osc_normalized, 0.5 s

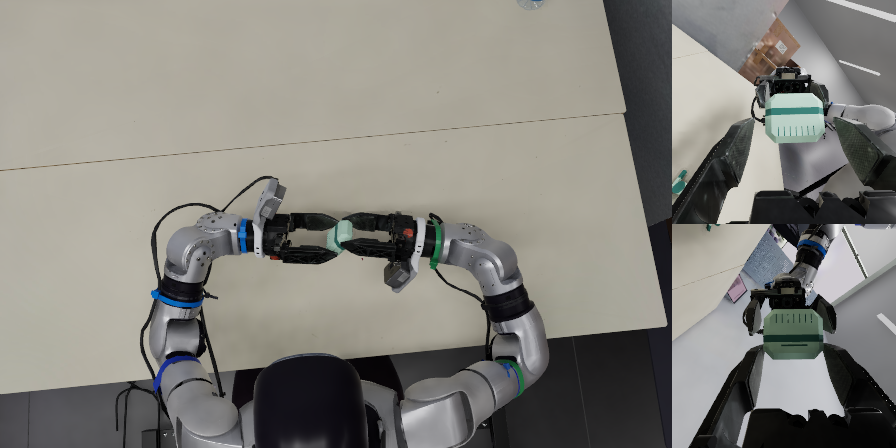R 266 -64 200, 21 98 7, -72 11 69, 52. L 261 -37 190, -15 -99 5, -72 15 68, 72. Camera 91 -23 1089, 21 -3 -98, -11 -99 0

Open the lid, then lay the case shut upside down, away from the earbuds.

[0.036, -0.238, -0.115, 0.165, 0.387, -0.255, 0.27, 0.066, 0.118, -0.207, 0.220, -0.218, -0.034, -0.77]
